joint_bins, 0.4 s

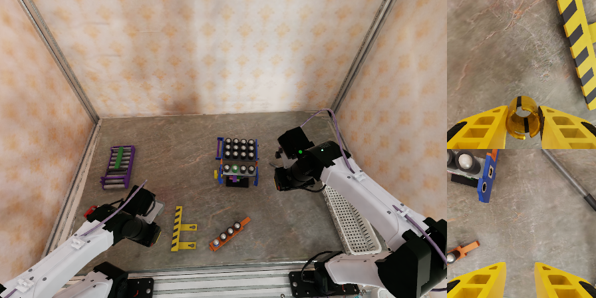R joints 23 75 67 -64 5 14, 257 -209 181, 30 4 -95, 15 -99 1, 24. L joints -23 56 30 -51 -1 -3, 158 229 64, 22 -9 -97, -40 -92 -1, 27. Camera -119 16 833, 62 -4 -78, -5 -100 2

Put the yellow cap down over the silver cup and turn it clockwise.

128 109 117 143 113 117 119 129 144 155 116 154 115 0
